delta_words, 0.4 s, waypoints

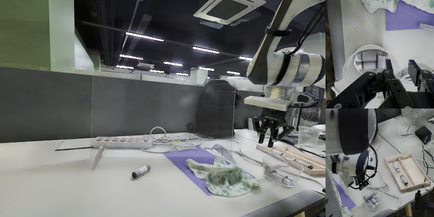R 423 165 516, -3 100 9, -39 -9 92, 31. Camera 308, 1 11 99, 100 -6 0

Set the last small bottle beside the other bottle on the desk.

R right 51 down 45 away 9 tipaway 1 cw 2 tipleft 1 close 1
